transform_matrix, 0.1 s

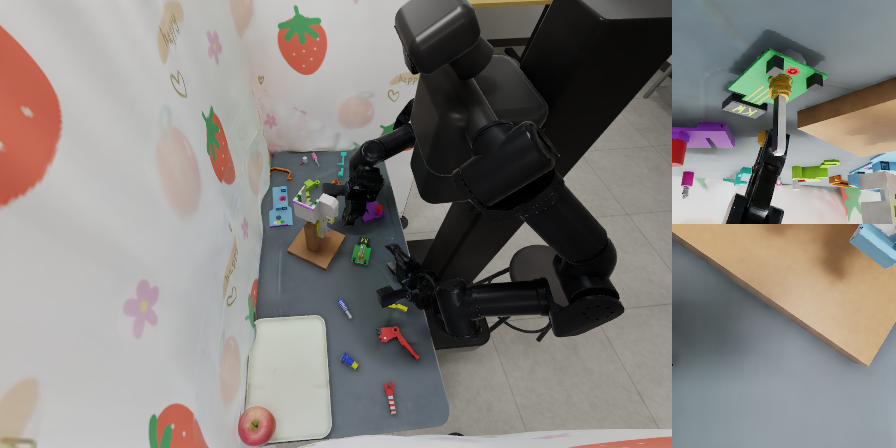R 219 -66 25, 26 1 -97, 0 -100 -1, 28. L 103 111 70, 32 -85 -42, 11 -40 91, 64. Camera 323 575 956, -5 -56 -83, -100 10 0
right matrix: 0.965 0.001 0.261 0.219 -0.001 -1.000 0.009 -0.066 0.261 -0.009 -0.965 0.025; gripper: 0.028
left matrix: 0.941 0.110 0.321 0.103 0.337 -0.403 -0.851 0.111 0.036 0.908 -0.416 0.070; gripper: 0.064

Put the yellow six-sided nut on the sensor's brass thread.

right matrix: 0.963 0.002 0.269 0.222 0.001 -1.000 0.004 -0.068 0.269 -0.004 -0.963 0.026; gripper: 0.000
left matrix: 0.941 0.108 0.320 0.103 0.336 -0.405 -0.850 0.111 0.037 0.908 -0.418 0.070
